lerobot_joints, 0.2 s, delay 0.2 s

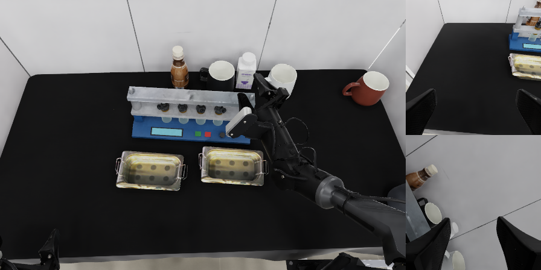R joints 27 82 -39 23 -42 -81, 396 -157 254, 97 22 1, 10 -46 88, 59. L joints 1 0 -28 1 62 1, 109 312 191, 85 4 -53, 3 -100 -3, 101. Camera -1 -10 755, 49 -5 -87, -7 -100 2
{"right_j1.pos": 27.3, "right_j2.pos": 81.9, "right_j3.pos": -38.7, "right_j4.pos": 23.2, "right_j5.pos": -42.3, "right_j6.pos": -80.6, "right_grip.pos": 58, "left_j1.pos": 0.9, "left_j2.pos": -0.2, "left_j3.pos": -27.8, "left_j4.pos": 1.4, "left_j5.pos": 62.1, "left_j6.pos": 0.5, "left_grip.pos": 100}

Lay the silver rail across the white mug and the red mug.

{"right_j1.pos": 37.3, "right_j2.pos": 96.2, "right_j3.pos": -40.7, "right_j4.pos": 30.9, "right_j5.pos": -61.5, "right_j6.pos": -95.5, "right_grip.pos": 54, "left_j1.pos": 0.9, "left_j2.pos": -0.2, "left_j3.pos": -27.8, "left_j4.pos": 1.4, "left_j5.pos": 62.1, "left_j6.pos": 0.5, "left_grip.pos": 100}
